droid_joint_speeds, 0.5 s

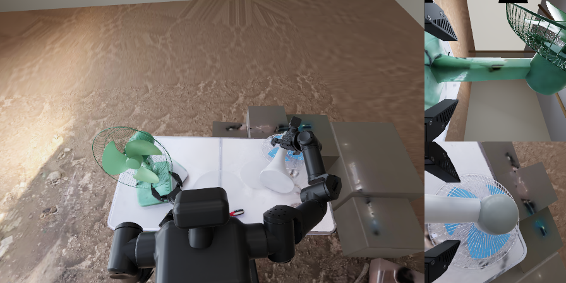R joints -43 -51 26 -62 -109 58 -54, 552 -483 111, 30 -11 -95, -50 -86 -6, 108. L joints 3 14 -36 -80 -1 -24 76, 440 229 124, 78 61 9, 62 -79 0, 108. Camera -150 -30 1304, 55 -3 -83, -9 -100 -2

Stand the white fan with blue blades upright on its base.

[-0.04, 0.03, 0.05, 0.09, 0.10, -0.01, 0.11, 0.00, 0.00, 0.00, 0.00, 0.00, 0.00, 0.00, 0.00, 0.00]
